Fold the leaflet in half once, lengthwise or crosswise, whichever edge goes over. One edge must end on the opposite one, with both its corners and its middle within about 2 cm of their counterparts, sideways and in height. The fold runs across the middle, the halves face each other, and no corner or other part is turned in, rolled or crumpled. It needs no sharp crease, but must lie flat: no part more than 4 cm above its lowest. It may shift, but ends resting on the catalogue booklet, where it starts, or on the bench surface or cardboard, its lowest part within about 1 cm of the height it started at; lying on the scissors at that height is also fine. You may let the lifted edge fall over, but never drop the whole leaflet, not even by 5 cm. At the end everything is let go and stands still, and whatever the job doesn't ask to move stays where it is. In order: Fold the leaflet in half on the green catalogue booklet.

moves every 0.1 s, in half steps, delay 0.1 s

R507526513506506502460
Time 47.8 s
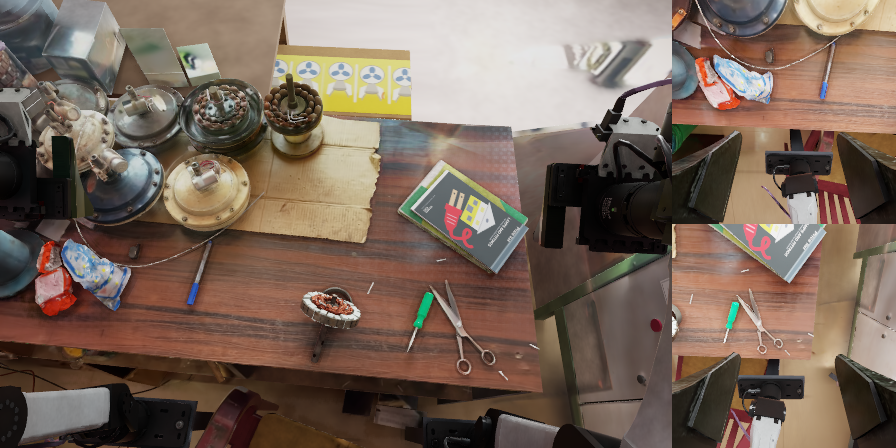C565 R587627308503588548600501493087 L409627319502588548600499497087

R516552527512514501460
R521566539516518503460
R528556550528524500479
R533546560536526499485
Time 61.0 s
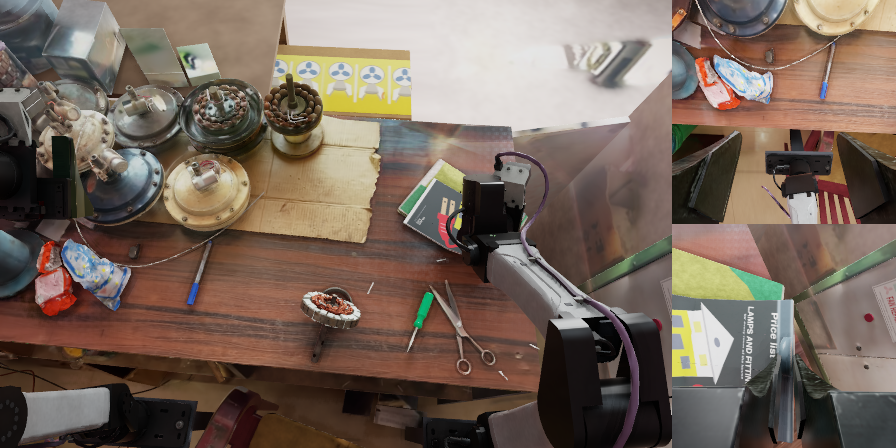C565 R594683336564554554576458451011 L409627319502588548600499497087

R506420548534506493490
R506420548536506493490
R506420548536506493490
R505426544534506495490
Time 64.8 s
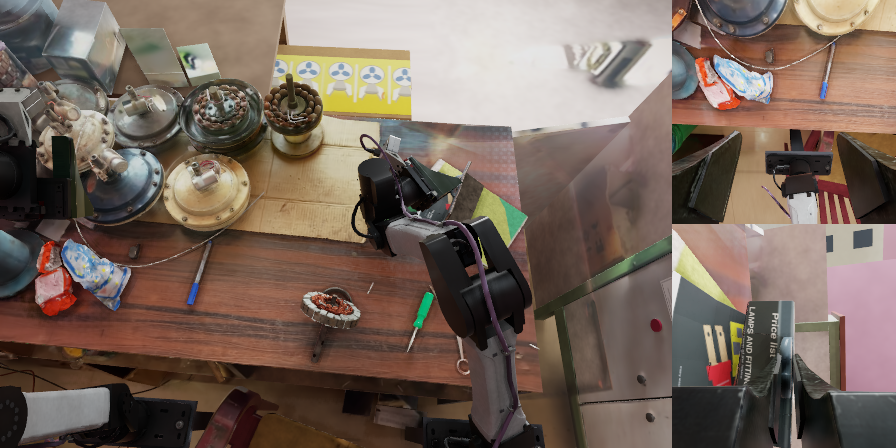C565 R568679361580509560518402492010 L409627319502588548600499497087

R492516501486502477490
R492516501486500479490
R488524503484500479490
R486532505482498479490
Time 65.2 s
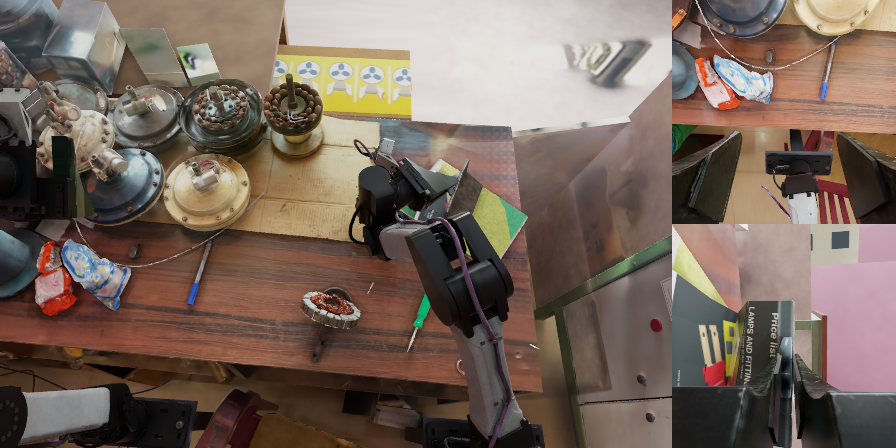C565 R566680362582503558507400495010 L409627319502588548600499497087

R486534503482498479490
R488530503482498479490
R492526501487498483490
R494522500487496489490
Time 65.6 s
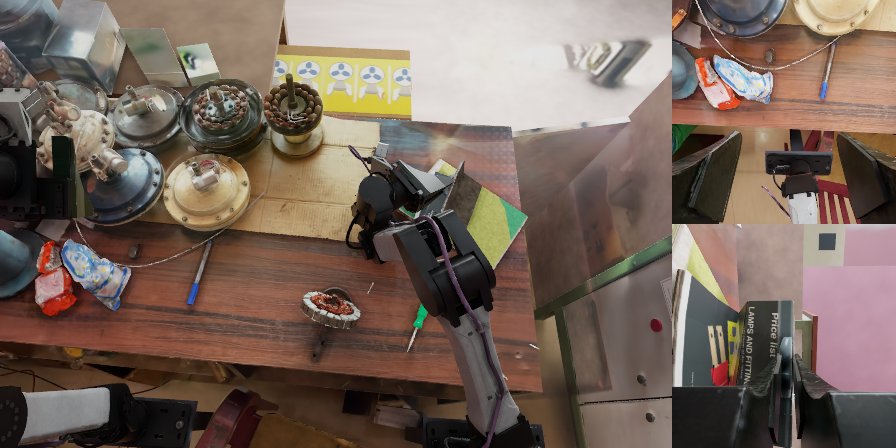C565 R565682363582499557499400499010 L409627319502588548600499497087

R496518498489496491490
R496520500489496493490
R496520500489496493490
R496524500489494493490
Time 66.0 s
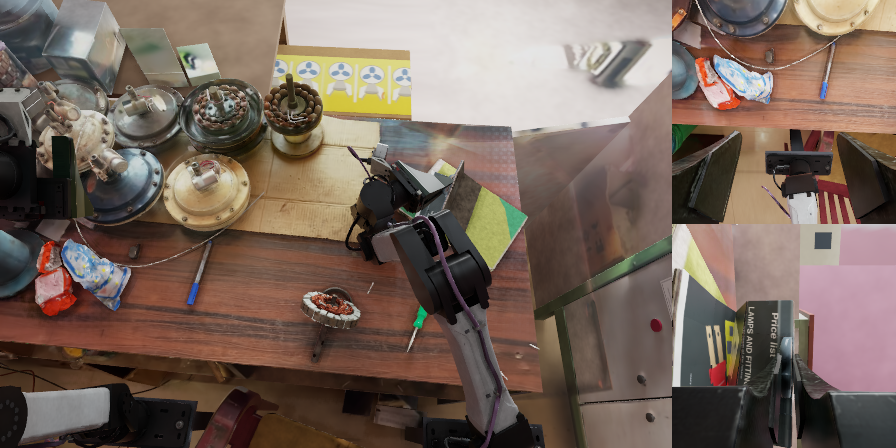C565 R565681363582498556498400499010 L409627319502588548600499497087

R496524502490496495490
R498522502492496495490
R500516500494496496490
R500510500496498496490
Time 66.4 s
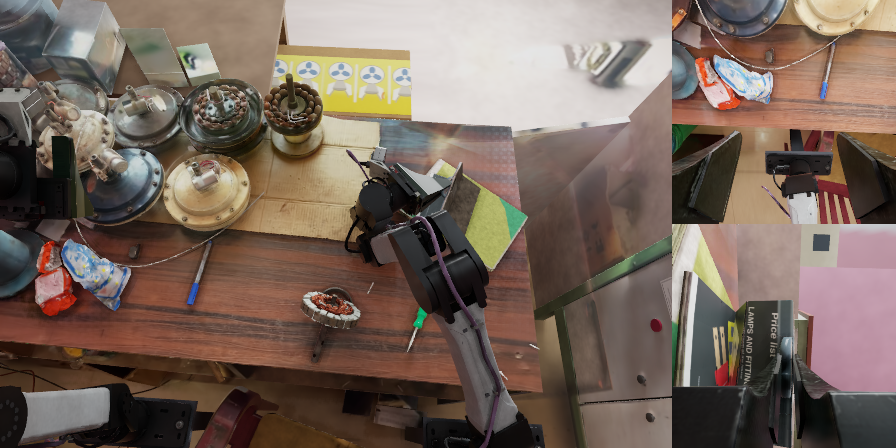C565 R564684362582498557496400502010 L409627319502588548600499497087

R500504502
R500504502
hold
hold
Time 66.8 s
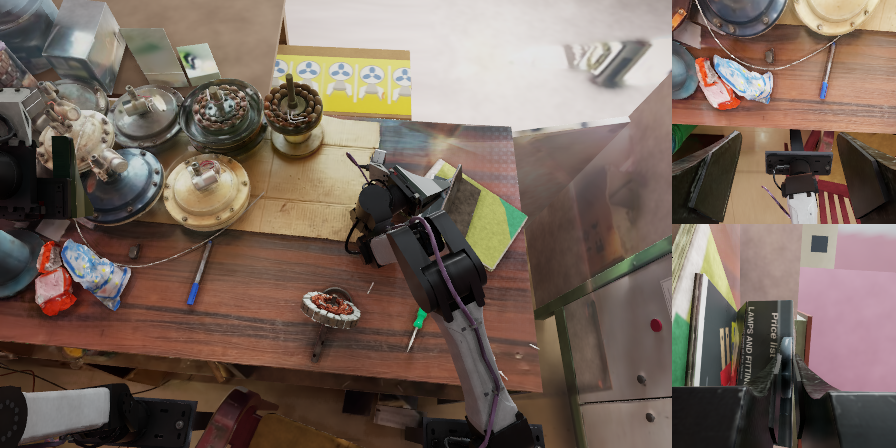C565 R564685362582498557495400504010 L409627319502588548600499497087

hold
R500498502500498502521
R500500502500498500521
R500500502500498500518
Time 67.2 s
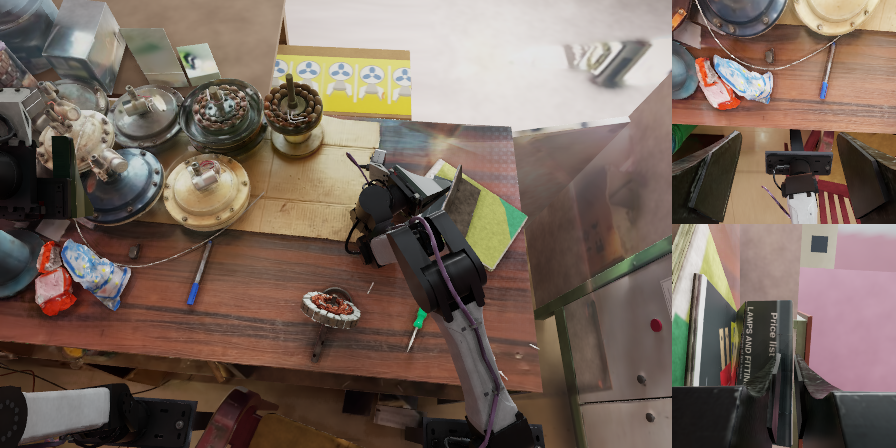C565 R564685362582498557495400504021 L409627319502588548600499497087

hold
hold
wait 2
R485496507
R467494517
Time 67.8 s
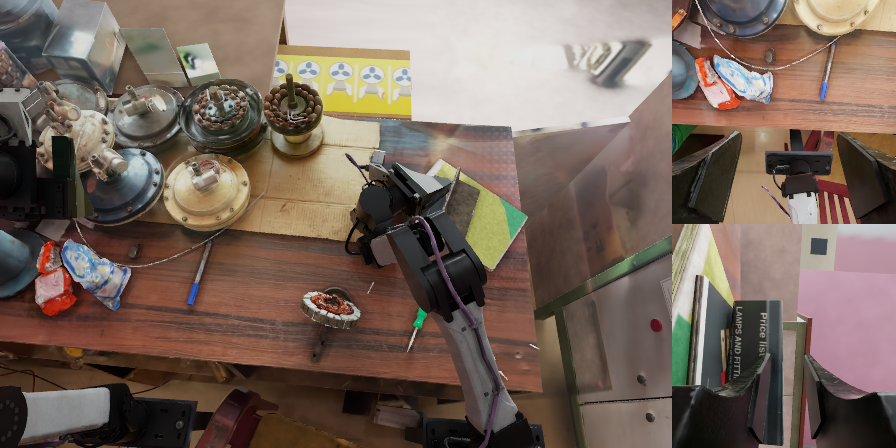C565 R564685363582498558495400504030 L409627319502588548600499497087

R456488521503500508500
R448486522505502514500
R455480512510504525500
R462460505519506535500
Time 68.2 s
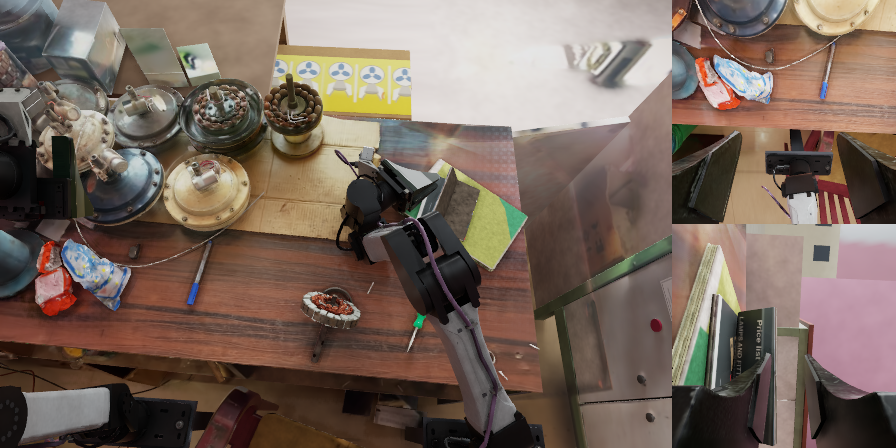C565 R558686366579500561498400504030 L409627319502588548600499497087

R471430490527510544500
R476414480532512550500
R479412458530510550500
R481412439528510550500
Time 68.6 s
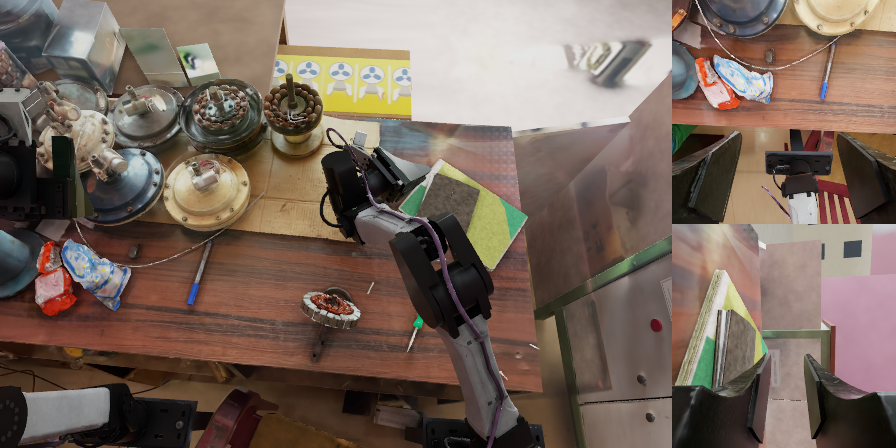C565 R552680368578510561517402494030 L409627319502588548600499497087

R481402413526508550500
R482386397530508552500
R483380383530508548500
R485384379527508542500
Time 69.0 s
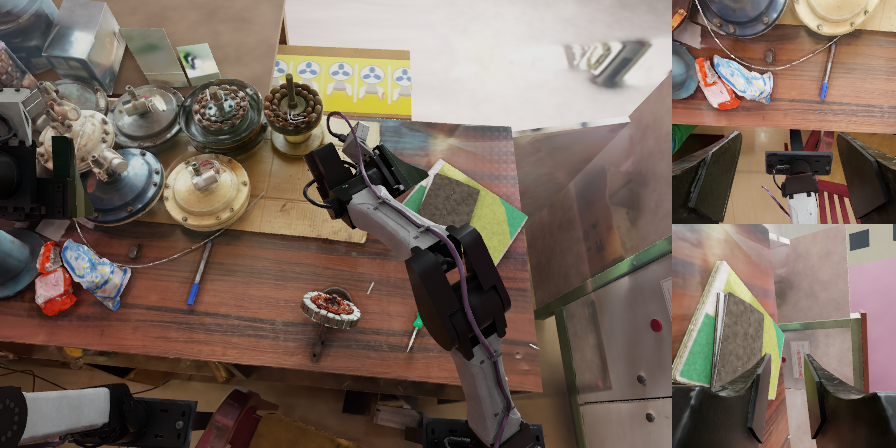C565 R547671359575523562541410484030 L409627319502588548600499497087

R495416412520508527500
R506446447513508513500
R514464475508508503500
R515468487506508498500
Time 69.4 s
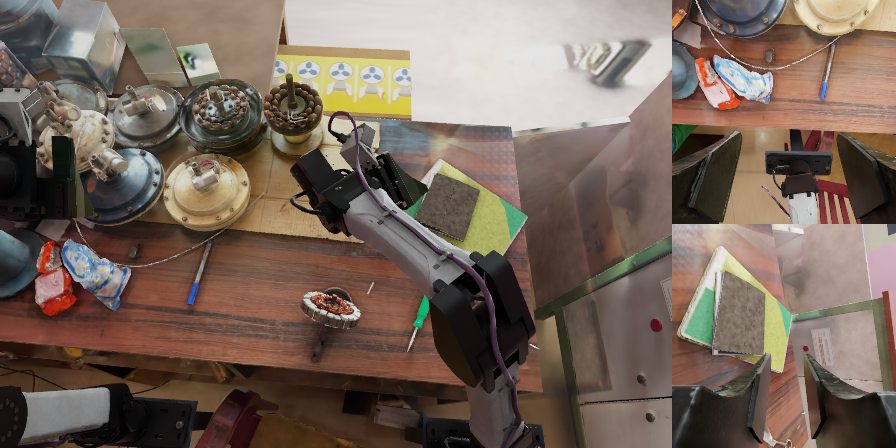C565 R544662347571530563555420477030 L409627319502588548600499497087

R513464493506506496500
R512462497508504495500
R512468499508504495500
R510472499506502494500
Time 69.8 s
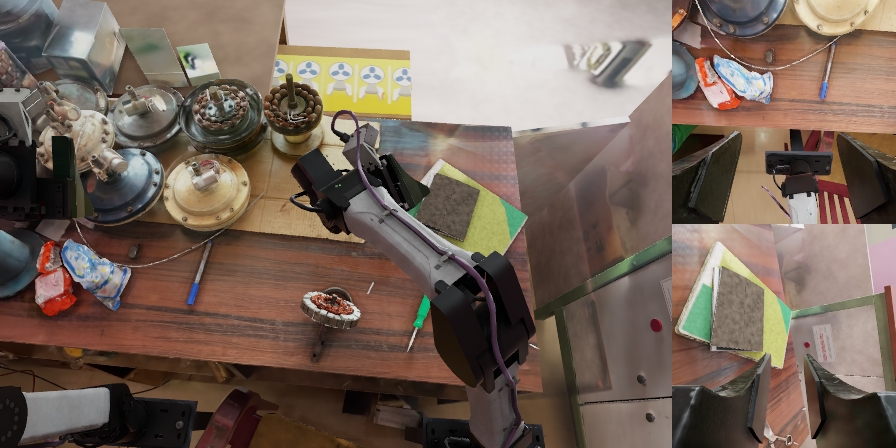C565 R545661346572531562556421476030 L409627319502588548600499497087

R508474499506502496500
R506476500506502496500
R504480500506502498500
R502486500
